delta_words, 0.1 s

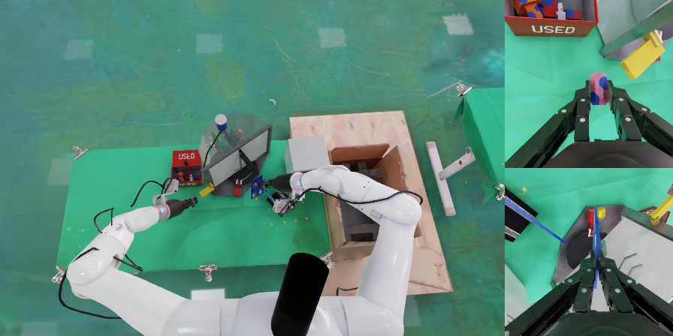R 33 1270 441, -51 83 23, -85 -53 0, 4. L -263 1350 399, 30 85 42, 95 -33 -2, 22. Camera 1468, -1 93 38, 100 1 0

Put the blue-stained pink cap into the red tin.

R right 29 up 19 away 7 tipaway 2 ccw 6 tipright 5 close 4 L left 16 down 1 away 31 tipaway 1 tipleft 5 close 22
